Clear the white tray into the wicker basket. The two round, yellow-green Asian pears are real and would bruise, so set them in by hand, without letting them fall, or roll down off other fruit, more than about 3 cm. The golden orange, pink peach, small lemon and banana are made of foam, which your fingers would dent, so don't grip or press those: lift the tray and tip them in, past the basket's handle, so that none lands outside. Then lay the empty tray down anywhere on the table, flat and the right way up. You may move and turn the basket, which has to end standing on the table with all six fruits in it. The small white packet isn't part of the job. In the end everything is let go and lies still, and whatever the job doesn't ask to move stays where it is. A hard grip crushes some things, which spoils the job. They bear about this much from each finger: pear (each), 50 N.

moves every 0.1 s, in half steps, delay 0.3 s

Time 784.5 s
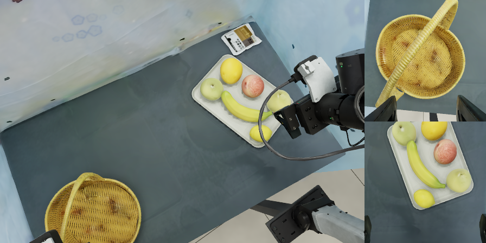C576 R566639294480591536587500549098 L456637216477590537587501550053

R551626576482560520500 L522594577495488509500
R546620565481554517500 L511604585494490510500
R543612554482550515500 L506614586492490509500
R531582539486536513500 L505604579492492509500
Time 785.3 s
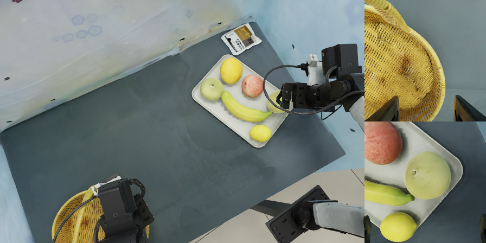C576 R583677309489597521599512496098 L472671234480596517588510547051

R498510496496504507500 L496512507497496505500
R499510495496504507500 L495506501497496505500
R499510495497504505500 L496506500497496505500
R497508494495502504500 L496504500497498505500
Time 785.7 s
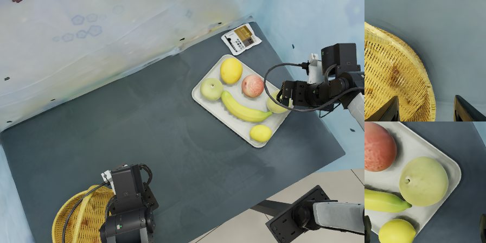C576 R584679310489597521599513493098 L473678239479597515588512547051

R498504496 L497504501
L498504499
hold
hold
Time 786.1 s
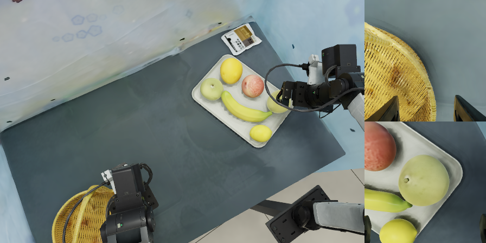C576 R584680310487597520599515491098 L472679239478597514587513547051

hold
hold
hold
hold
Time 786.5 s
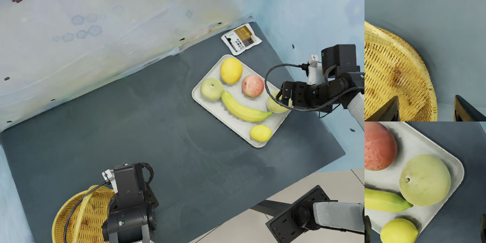C576 R584680310486597520598516491098 L472679239476596513587515547051

R498506508503500499500 L507500492500498500500
R497512517507500500500 L512500484
R493534528509502501500 L526500467503496499500
R489554540512502500500 L537496452
R483586538507500500500 L540498451511498502500
R480604539507500500500 L536504461517500503500
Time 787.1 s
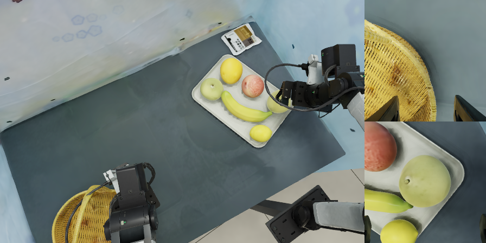C576 R584681310486597520598516491098 L473680238477596512587515547051

R480588527505498499500 L512534479515500502500
R480566519505498499500 L491556499511502502500
R486532517505496499500 L482548511508500502500
R489518512505498499500 L482534511504500500500
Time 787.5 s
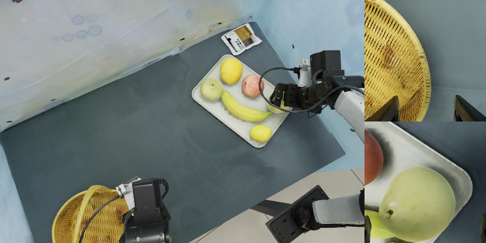C576 R583695313486597519598516489098 L480684230477596512587515547051

R492514507 L485520505
R491510504 L489514498500500500500
R492508502 L493510496
R490510501 L495506497
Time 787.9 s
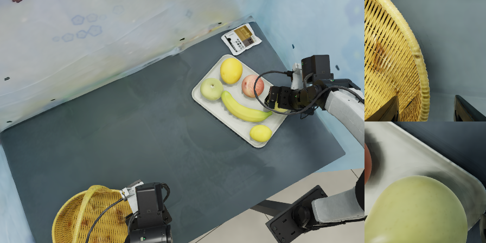C576 R582701314486597518598516489098 L479692229476596514587515548051

R491510499 L493504496
R491510499 L494504494
R493508500 L494504494
R497504501 L494504494
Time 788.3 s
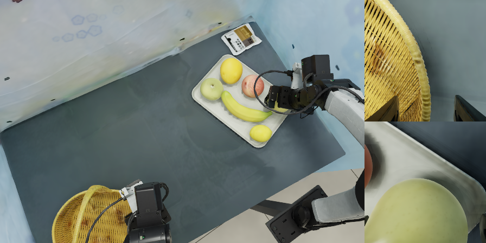C576 R582701314486597519598516489098 L479693229476596514587514548051

L496502495
hold
hold
hold
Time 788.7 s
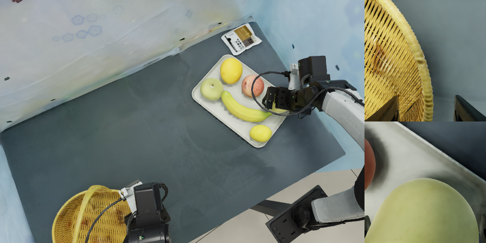C576 R581702314485597519598517490098 L478693229476596514587515548051

R500498500501500498495 L500500500501500498495
R502498501501500498495 L500500500501500498495
R502498501501500498492 L502500501501500498492
R502498501500500500492 L503498502501500498492
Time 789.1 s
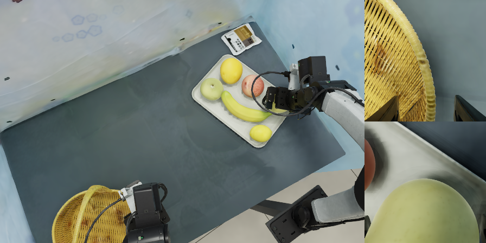C576 R581702314485597520598517490097 L478693229476596513587515547049

R502498501500500500492 L503498502501500498492
R502498501500500500492 L503498502501500498492
R500498500500500500492 L503498502501500498492
R500498500500500500492 L503498502501500498492
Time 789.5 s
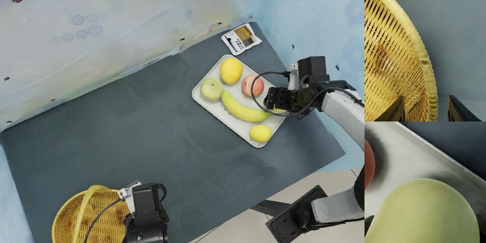C576 R581702314486597519598516490087 L478694228476596513587515547038

R500498500500500500492 L502498501500500500492
R500498500500500500492 L502498501500500500492
R500498500500500500495 L502498501500500500492
R498498499499498502495 L500498500500500500492
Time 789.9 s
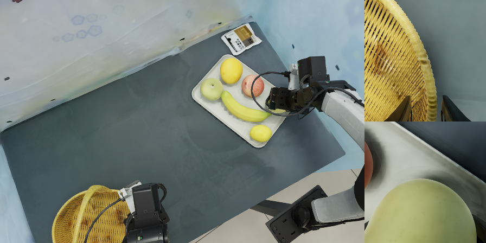C576 R581702314487597520598515490076 L478694229477596513587515547027

R498498499499498502506 L500498500500500500492
L500498500500500500493
L500498500500500500495
L498498499500500500495
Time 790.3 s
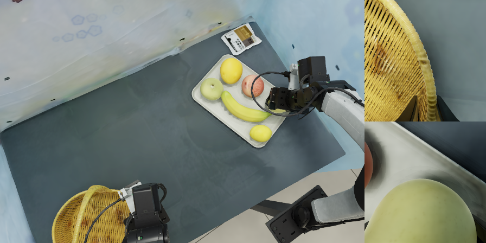C576 R581702314487597520598515490076 L478694229477596513587515547016

L497498501501500503495
L500498500502500501495
L500498500502500501495
R498498503 L497498501502498501495
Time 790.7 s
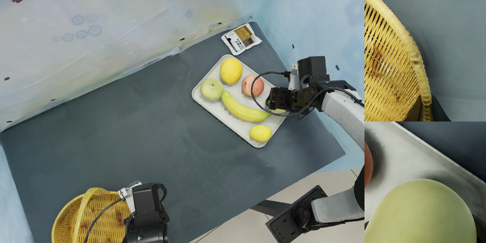C576 R581702314487597520598515490076 L478694229477596513587514547007

R500484500 L501498503500510500506
R501470498500500500500 L506498506500520500500
R502434497 L514496508500540500500
R501400498501500498500 L521494512502556501500
R498364503 L525494512503570499500
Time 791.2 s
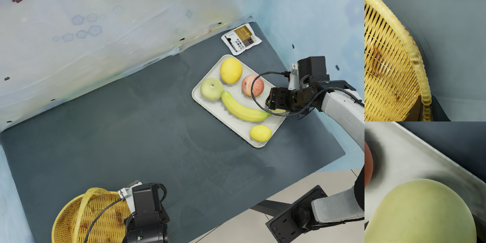C576 R581702314487597519598515490076 L478694228477596513588514546007

R495342501509500501500 L530492512503576499500
R467350493507494504500 L533492514504580500500
R437370482506486506500 L535492515504580500500
R399414467499478509500 L537492516507580500500
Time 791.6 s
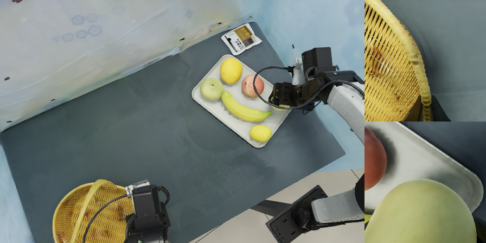C576 R581692315487598517598515490076 L479693227481597517596514525007

R378442460498472511500 L538492517508582498500
R372458454496472514500 L538494517508582498500
R372460459496474514500 L538494517508582498500
R373462464496474516500 L538494515508582498500
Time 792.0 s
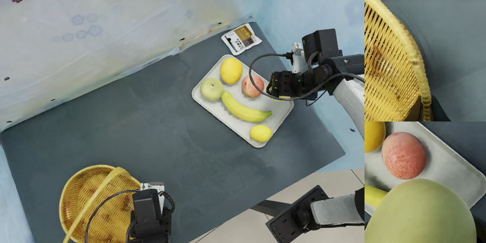C576 R571676315484597517599516500076 L481693226488597521599514492007

R372466466494474515500 L538494515507582495500
R372478466490474513500 L540494514507580495500
R372486461489472512500 L539492513507580495500
R373484457487472511500 L539494513507580495500
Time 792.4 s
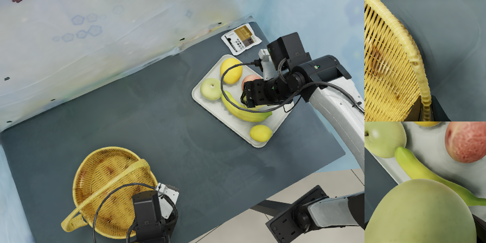C576 R551672309477597512596521519076 L484693226497597523589513457007

R373480457488472514500 L540494511506580494500
R375478456486472513500 L539494513504580493500
R377480453486472513500 L539496513504580493500
R381484450483472509500 L539496513502578492500
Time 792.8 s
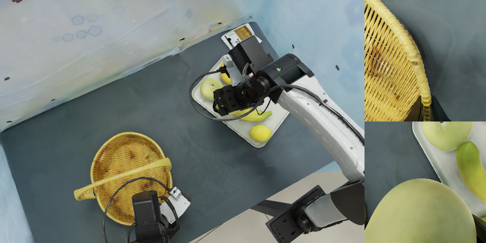C576 R530671303472596502590525535076 L485693226506597524569513429007

R384486445482470508500 L539496509502578492500
R391488449483472506500 L538496510503572490500
R401490452484474507500 L537498508502566489500
R424492463488480505500 L533498507501548491500
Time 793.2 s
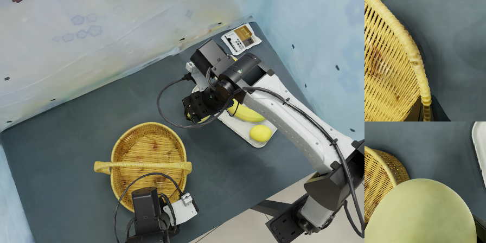C576 R510670298469595493582531548076 L486693228514597521541514410007

R443492474493486505500 L528496507499534490500
R472492481494492503500 L524498502499522490500
R488492484494496503500 L524498502499516490500
R497492485494496503500 L523498500497512489500
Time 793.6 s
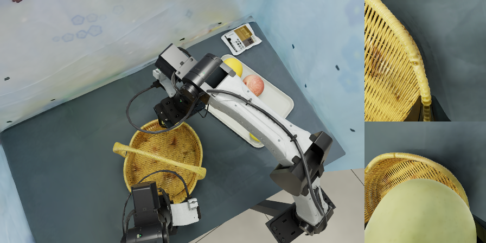C576 R493669294467593485574535557076 L487694231518597517517514402007

R495490488495496504500 L522498501497510489500
R494490490495498504500 L523498500497510489500
R494490490495498504500 L522496499497510489500
R493492492 L522498499499508490500
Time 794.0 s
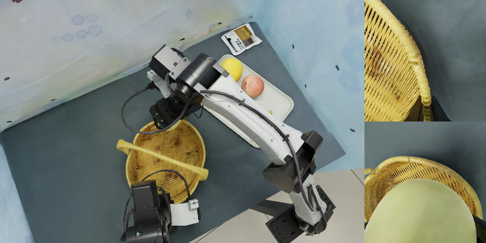C576 R492670294468593484574535558076 L487694231519597517513514402007

R494496494 L520498498498506492500
R496498495 L514498499500504493500
L508500498
hold
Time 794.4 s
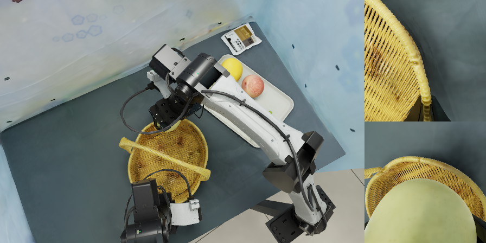C576 R491669293467593482573537558076 L488693231521596516510514401007

hold
hold
L497502498
L497502498
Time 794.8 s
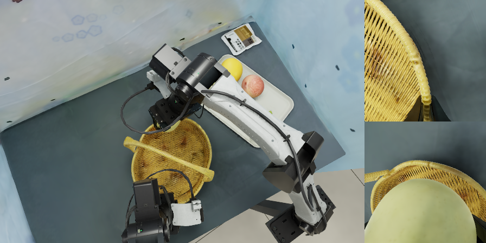C576 R491668293466592482572538558076 L490693231525596515509513401007

L497502498
L497502498
L497502498
L497502498
hold
R487500499503506502500
R473502498506512506500
R459520479507514508500
R449538464507516511500
R457548466511512513500
R460540482517510519500
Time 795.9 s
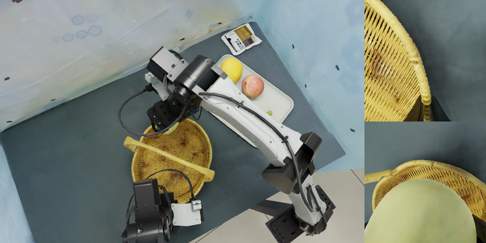C576 R489670291467592481573538557076 L490693232525596515509513401007

R468538503520508521500
R476544514520508521500
R486546517516508516500
R490544513514506512500
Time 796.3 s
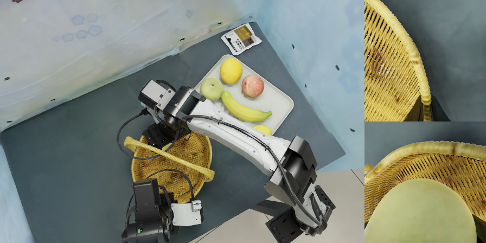C576 R486687280471593476575538554076 L490693232525596515509513401007

R490520510512504511500
R491508508510504510500
R494500506509504508500
R495500504508504507500
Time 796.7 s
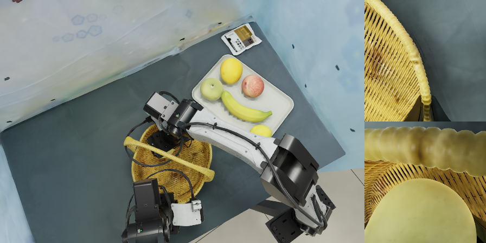C576 R487700278470592477575538554076 L490693231525596515509513401007

R495500504508504507500
R495500504508504507500
R495500504508504507500
R495500504506504506500
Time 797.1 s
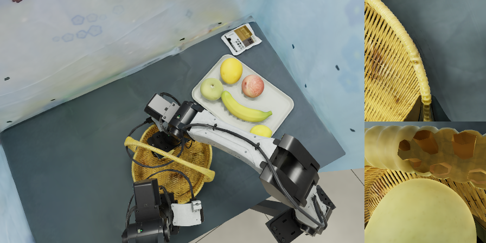C576 R487700278469592478575538554076 L490693231525596515508513401007

R495500504506504506500
R495500504506502506500
R495500504506502506500
R495500504505502503500
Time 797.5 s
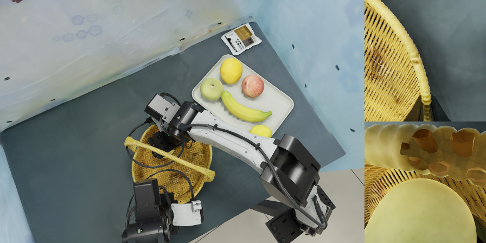C576 R487700278468592478575539554076 L490693231525596515508513401007

R494500506
R495500504
R495500504
R495500504
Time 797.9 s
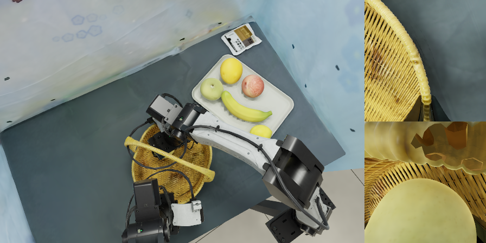C576 R487700278466592479575539553076 L490693231525596515508513401007

R498500503
R502500504
R505500503
R505500503
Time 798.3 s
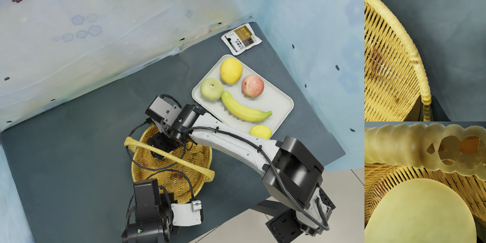C576 R485701278466592481575539554076 L490693231525596515509513401007

R505500503498500499514
R505500503498500499511
R506500501499500497506
R507500500
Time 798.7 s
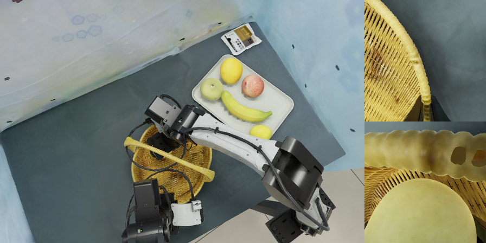C576 R485701278465592481574539554078 L490693231525596515509513401007

R505500499
R507500500
R512492495496500495500
R517484491495500493500
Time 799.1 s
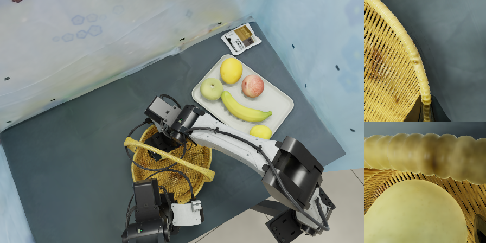C576 R485700279465592481574539554088 L490693231525596515509513401007

R519458488493500492500
R522432485493498489500
R522402490494498490500
R527382493495496493500
R536372509501488494500
R543368525506480497500
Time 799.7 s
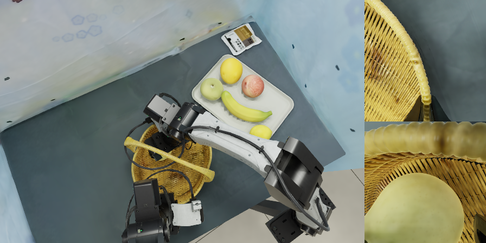C576 R486698278467592480575538554087 L490693231525596515509513401007

R568400562524462498500
R591450587536446493500
R618506596541436484500
R621518602546430485500
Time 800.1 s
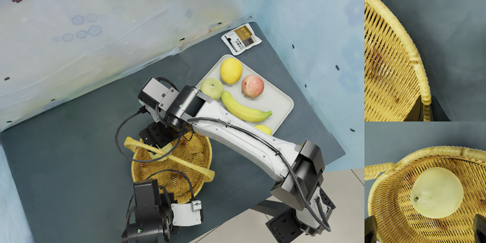C576 R485676282465592482570538560087 L490693231525596515509513401007

R618520600547426486500
R617518597547426486500
R612508599551426488500
R607500603553428491500
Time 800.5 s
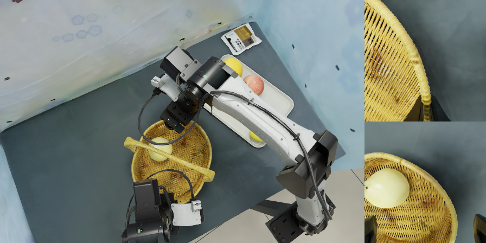C576 R500675299472596492553522582087 L490693231525596515509513401007

R597498597550436494500
R589498590544442495500
R567498564532460497500
R550496542522476499500
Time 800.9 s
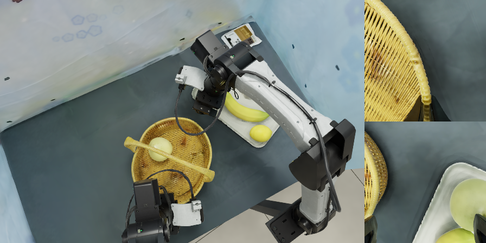C576 R519680314480598502525503597087 L490693231525596515509513401007

R525490521514486499500
R508484509511492502500
R504482505508494502500
R505482503508498502500
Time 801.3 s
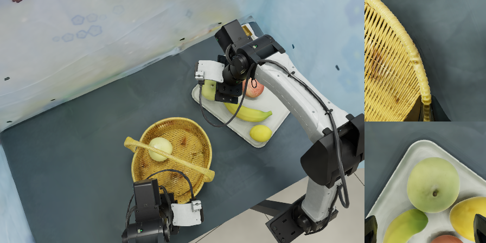C576 R530682323481598510508492599087 L490693231525596515509513401007

R503482502506498501500
R503482502506500501500
R503486502
R503492502
